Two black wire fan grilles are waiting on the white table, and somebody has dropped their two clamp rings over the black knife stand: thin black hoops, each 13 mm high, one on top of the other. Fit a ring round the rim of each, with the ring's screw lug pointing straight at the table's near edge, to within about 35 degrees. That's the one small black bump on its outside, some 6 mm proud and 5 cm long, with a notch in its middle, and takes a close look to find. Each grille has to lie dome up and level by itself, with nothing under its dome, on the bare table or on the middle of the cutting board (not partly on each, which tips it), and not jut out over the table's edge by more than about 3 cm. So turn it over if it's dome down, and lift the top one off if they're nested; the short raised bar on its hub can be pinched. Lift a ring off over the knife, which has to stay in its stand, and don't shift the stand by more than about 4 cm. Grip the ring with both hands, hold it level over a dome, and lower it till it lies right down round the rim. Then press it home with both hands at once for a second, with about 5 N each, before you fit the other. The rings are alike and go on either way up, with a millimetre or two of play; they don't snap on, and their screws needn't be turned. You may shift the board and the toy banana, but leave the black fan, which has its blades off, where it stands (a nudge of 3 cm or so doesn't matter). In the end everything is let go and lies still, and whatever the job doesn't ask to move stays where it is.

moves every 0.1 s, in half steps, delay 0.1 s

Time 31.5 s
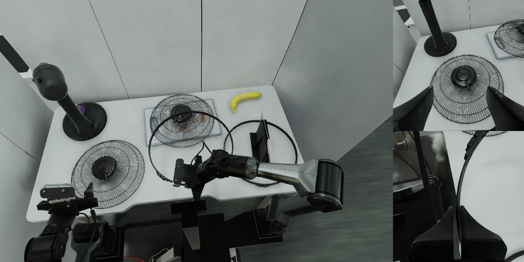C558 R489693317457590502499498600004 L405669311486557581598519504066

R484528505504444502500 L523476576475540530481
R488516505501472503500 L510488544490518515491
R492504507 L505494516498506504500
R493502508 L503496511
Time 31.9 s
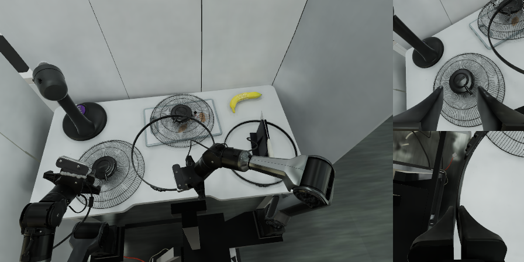C558 R487697316457590489468497595004 L409665321494567574592533479043

R493502508 L504496509
R493504508 L504496509
R494504506 L503496506
R495502504 L503498504
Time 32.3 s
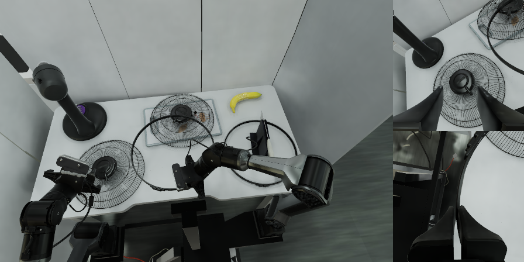C558 R487697317457590488468498595004 L409665322494567574592533478043

R497500505 L503498504
R497498505
R498498504
hold
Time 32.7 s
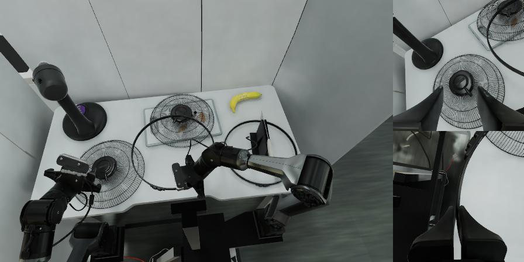C558 R487697317457590488469498595004 L409665323494567574592533478043

hold
R468516508503472499500 L483506527485502508483
R468516508501472498500 L460502553479504509483
R451528510501448498500 L424500600466508513492
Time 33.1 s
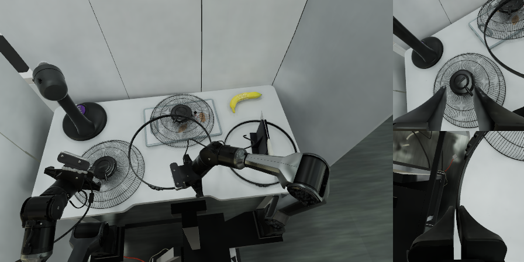C558 R484698319457589487463496593004 L408665325493570571591533477031

R430530499499456497500 L396512605466504509500
R405532492499462497500 L376532595464494503500
R388530480496480498500 L370554577470492497500
R378526473496490498500 L375566571472494494500
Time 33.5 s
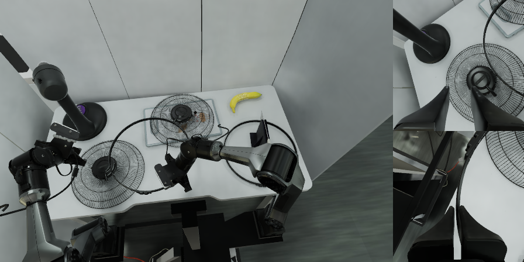C558 R470703321460590479444495583004 L390668342490583555590531470027

R376526469 L389586572473504490500
R374528468 L400598571474510486500
R377532470 L418614567477516483500
R381536472 L432624563478518481500
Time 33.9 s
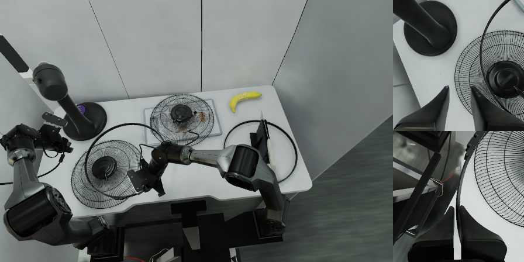C558 R446708318459589478443494582004 L372683355497591540591519464027

R391542475 L450624555482518483500
R399548477 L459620546483518484500
R426544481 L475588530489514487500
R449536484 L484560517491510491500
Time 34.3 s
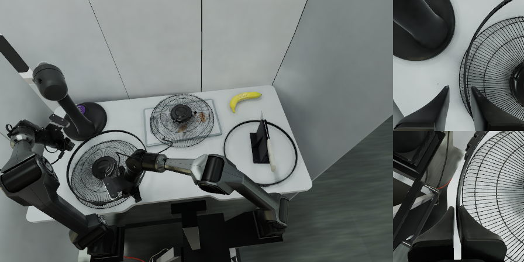C558 R426716315460589477443496582004 L363705365511595529588505453027

R479518489 L493526505497504494500
R495504493 L496506498
R506496494 L500498496
R506494494 L501496494
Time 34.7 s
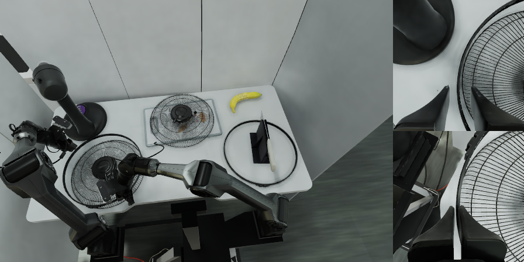C558 R421720314461589477443497582004 L362711368514595527587502450027

R507496495 L502496492
R508496493 L502498492
R506496494 L501498494
R505496496 L500498496
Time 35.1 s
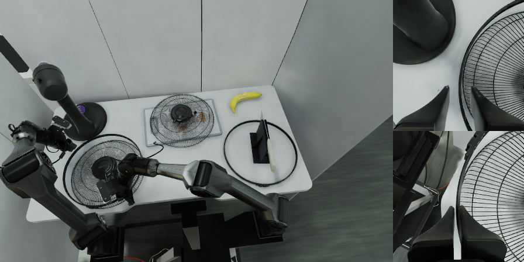C558 R421720313463590477442497581004 L361711368514595527587502450027

R501496498 L502498496
R500494500 L504498497
R500494500 L504498497
R499496502
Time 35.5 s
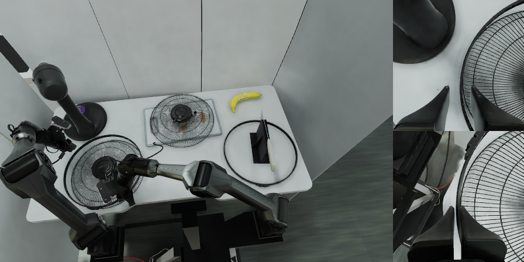C558 R422720313463590477442497581004 L361711367514595527587501450027

hold
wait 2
L500508500
L499516497
L499538497498500499500
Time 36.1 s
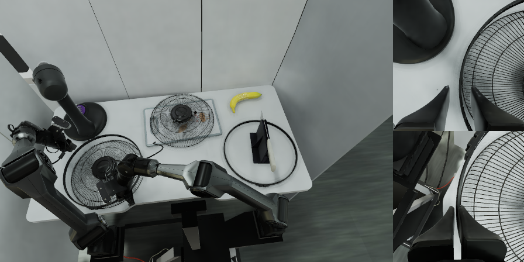C558 R421720313463590477442497581004 L362711367515595527587501450027

L497556496
L495562497
L494560499498498499500
L494542499
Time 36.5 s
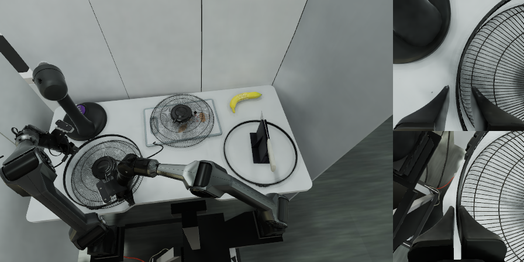C558 R421720313463590477442497581004 L362717366516595526586499450027

L496528500
L496514500
L496506500
L496506500500500500479
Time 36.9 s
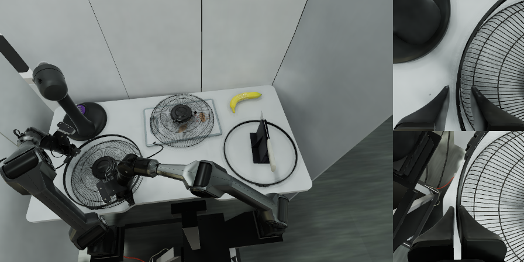C558 R421720313463590477442497581004 L362720366517595526586498450027

L496506500500500500479
L496506500501500503491
L498508499
L498508499
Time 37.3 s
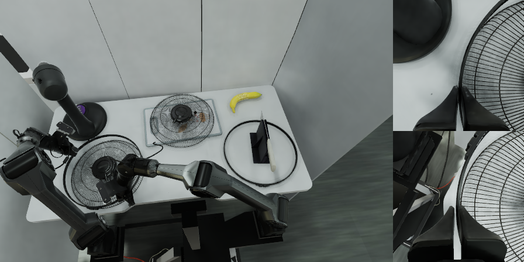C558 R422720313463590477442497581004 L361720366516595526586499449004

L501508498
R500502500499500502500 L500510500
R500506500 L502510501
R499514502 L504514502
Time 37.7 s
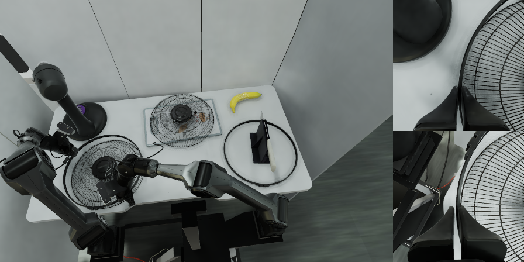C558 R422720313463590477442497581004 L361720366516595526586499450004

R501520503500500504500 L503518504
R501528503 L502526505
R500534504 L502528505501498503500
R498532504 L501530507
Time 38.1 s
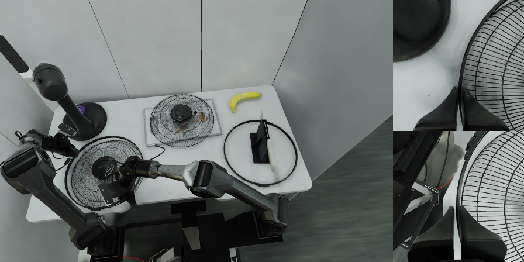C558 R422724313462590477442496581005 L362723366516595526587499450004

R498534504 L501532507
R498536504 L502530505
R498534504 L502526505
R501526503 L501516503
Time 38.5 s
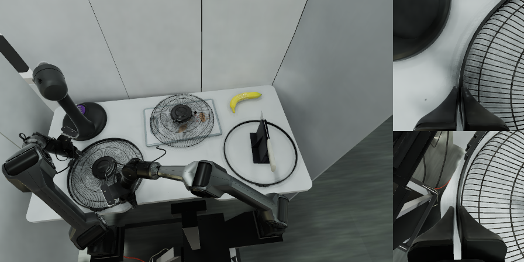C558 R422727313462589477442495581005 L361728366515595526587500451004

R501518503 L503508504
R501514503 L503504504
R501512503 L503504504
R501512503 L503502504
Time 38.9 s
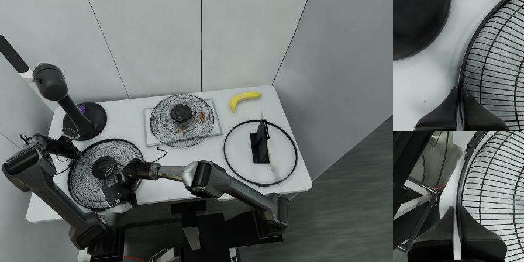C558 R422729313461589477442495581005 L361729367515595526587500451004

R502512501 L503502504
R502510501 L504502502
R502508501
R502504501
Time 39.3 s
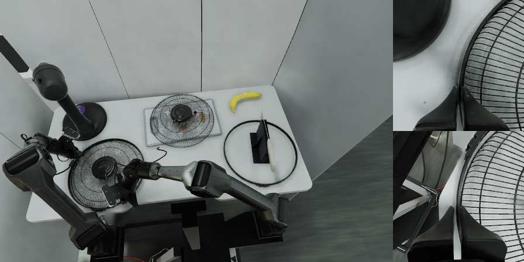C558 R422730313461589477442495581005 L362729367515595527587501450004

R500502500
hold
hold
R501492498502500501506 L501494498500502500506
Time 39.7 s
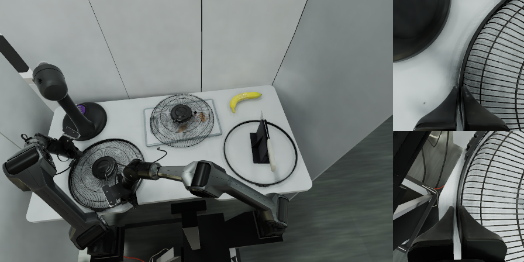C558 R422730313461589477442496581005 L362730367515595527587500450004

R503486499502500501506 L501488498500502500506
R503482499500500500509 L501484498500500500510
R501478498500500500506 L500478500500500500507
R500480500 L501480498
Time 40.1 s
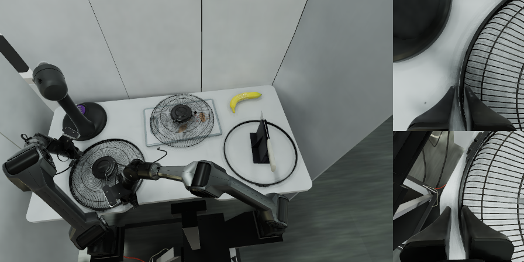C558 R422730313462590476441497581015 L361729367514595527587501451014

R499480502 L502484496
R499482502 L501486498
R499484502 L501486498
R499486502 L499486497
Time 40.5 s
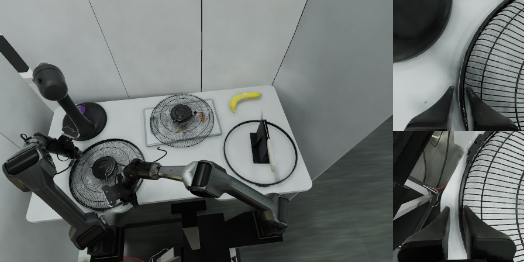C558 R422729313462589476441496581015 L362729367514595527587501451015

R499486502 L499488497
R499488502 L499490497
R500490500 L498492499
R502496501 L497496501
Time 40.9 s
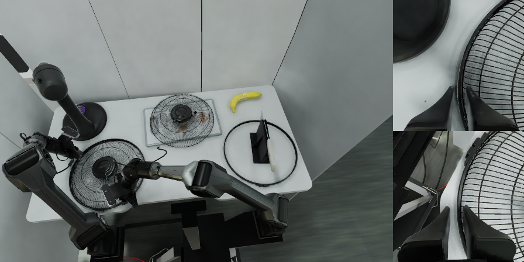C558 R422728313461589477442496581015 L362727367515595526587500450015

hold
L496498503
L496498503
hold
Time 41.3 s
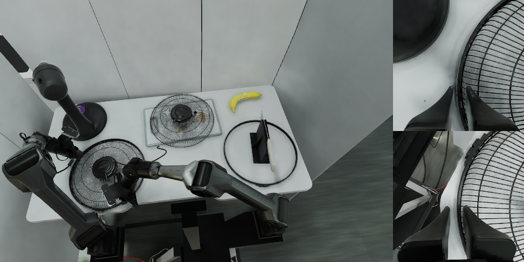C558 R422727313461589477441496581015 L362727367515595526586500450015

hold
R500502500500500500485 L497500501502500501485
R500502500500500500485 L497500501502500501485
hold
hold
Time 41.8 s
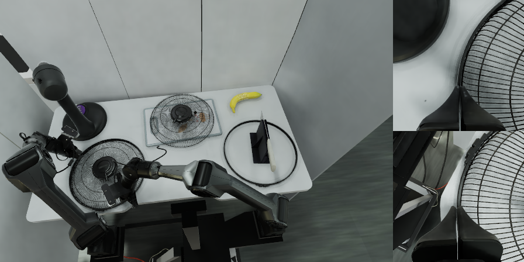C558 R422727313461589477441496581000 L362727367515595526587500450000

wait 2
R499506502 L502504501
R498510504 L500508500
R498520504 L500518500
R496532503 L500530500
R497536501 L502536496
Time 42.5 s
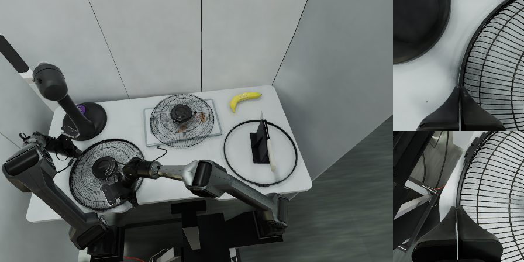C558 R422728313462589477442496581000 L362727367515595527586501450000

R496536503 L506540494
R499530502 L507532490
R502528501 L507522490
R507530499 L509522487
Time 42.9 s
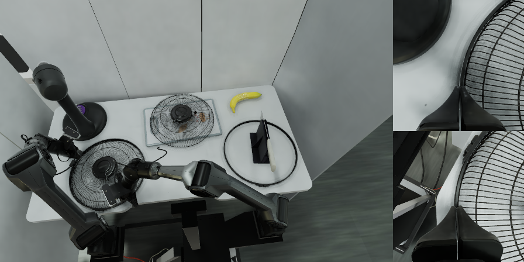C558 R421729314460589477441494581000 L362730368514595528586502450000

R509528500 L510522485
R510528499 L510522485
R510528499 L510522485495500497500
R510528499 L510522485493500496500
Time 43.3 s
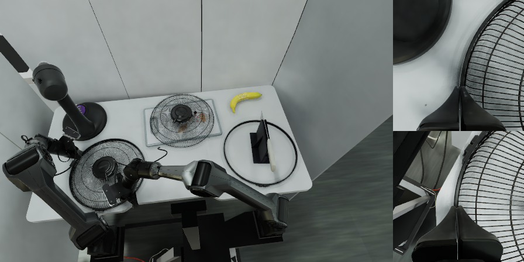C558 R421730314460589477442494581000 L362730368514595529587503450000

R510528499 L510522485493500496500
R510528499 L510520485493500496500
R508526498 L510520485495502497500
R508524498 L509518487495502497500
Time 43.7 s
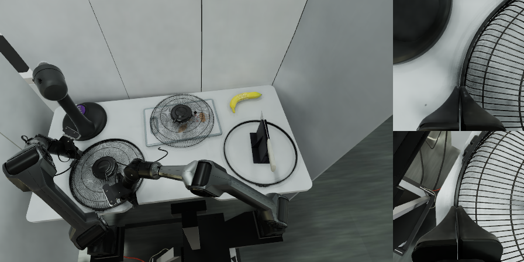C558 R421730314459588477442494581000 L362730368513595529587503450000

R508524498 L508518486495502497500
R507522499 L507516488495500497500
R508522498 L509518487495500497500
R508522498 L509518487495502497500
R507522499 L508516489495502497500
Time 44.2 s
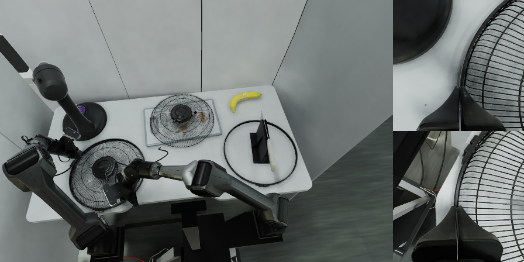C558 R421730314459588477442494581000 L362730368513595530587504451000

R508522498 L508516489493502496500
R508522498 L509518487493502496500
R507522499 L508518486493502496500
R508522498 L507518488495502497500
R508522498 L507518488495502497500
R507522499 L508518489495502497500
R508522498 L509518487493502496500
R508518498 L507516488493502496500
R508516498 L507512488493502496500
R505508498 L505506491495502497500
R504500497 L504498493495502497500
R504492497 L503488495495502497500
R502482496 L502480496495502497500
R504458497 L504458497496502495500
R503438499 L503438499
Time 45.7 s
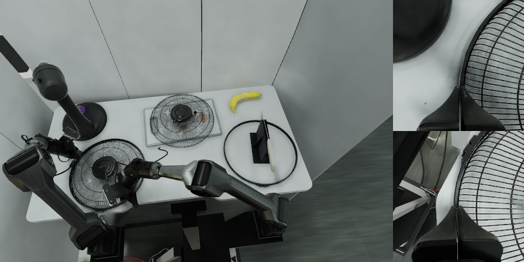C558 R422730314460589477442495582000 L362729367514595527587502450000

R522416510501506498500 L501422503
R539396521501512498500 L493412508
R574402544500526496500 L493430508
R603420562498534492500 L492450507
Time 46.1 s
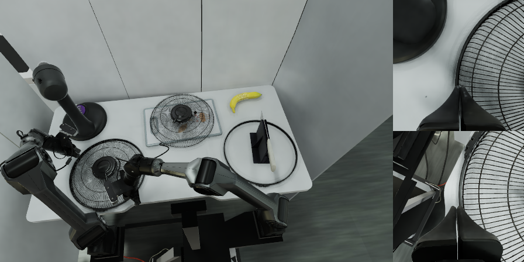C558 R428722315465591478445499583000 L363721366516595525586499449000

R628446569498542492514 L492466507
R634458572498544495509 L492472507
R636464569502546496521 L491474509504498505500
R635468566503546499515 L491474509504498505500
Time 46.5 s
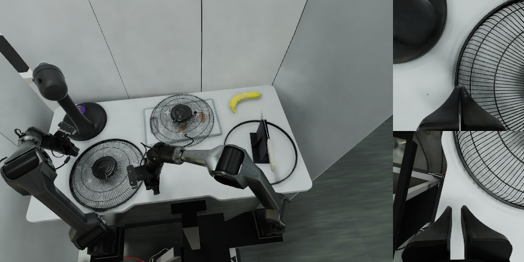C558 R452717325469594483465506594014 L363719366517595525586498449000

R638476561503548499509 L491474509504498505500
R640482557504550500500 L493478508
R640486553504552500500 L495486504
R642490549506554501500 L499494502
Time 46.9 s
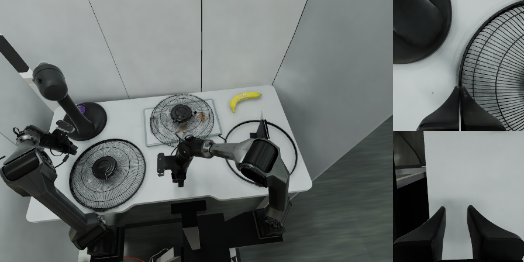C558 R478717334471595490493508599026 L362716367515595527587501450000

R644496546508556502500
R645500542508558502500
R646502538510564503500
R647504536512566504500
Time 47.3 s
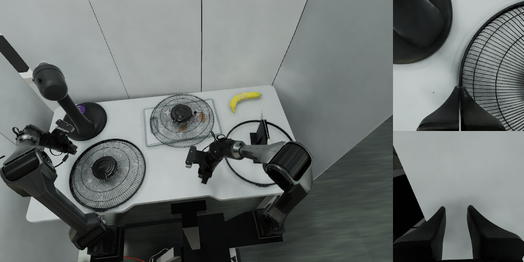C558 R505720339472596501526507596026 L362716367514595527587501450000

R644506532514570503500
R640506530516572504500
R610500528514560503500
R582496526514548503500
